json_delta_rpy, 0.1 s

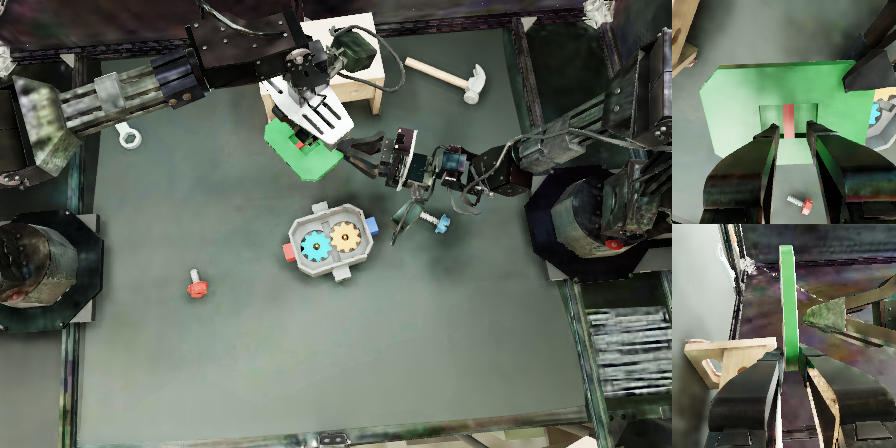R 126 -52 143, 28 96 0, 0 0 100, 9. L 140 0 168, 0 0 -100, -80 -60 1, 18. Camera -172 -24 810, 26 -2 -97, -9 -100 -1

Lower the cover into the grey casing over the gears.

{"right": {"grip": 0.00}}
